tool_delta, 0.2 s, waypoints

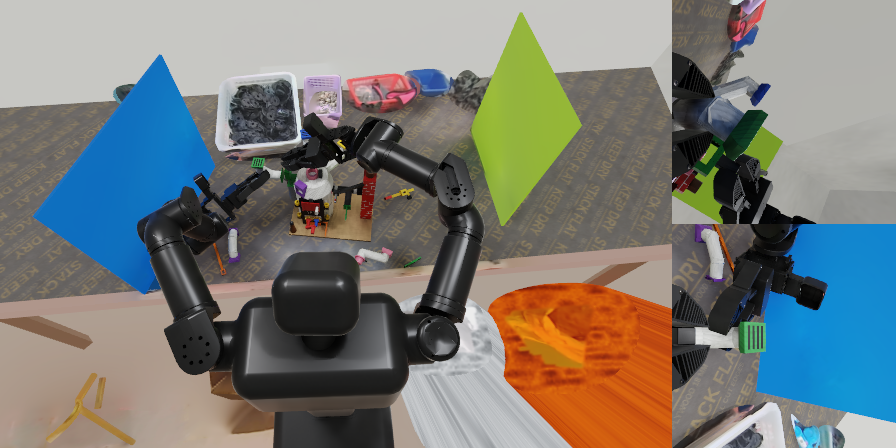R -163 908 731, -86 51 8, 10 0 100, 14. L -241 971 736, 79 -26 56, 34 -58 -74, 26. Camera 1178, -1 87 49, 100 1 0

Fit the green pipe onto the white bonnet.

R505500496500500500486 L500500500500500500474
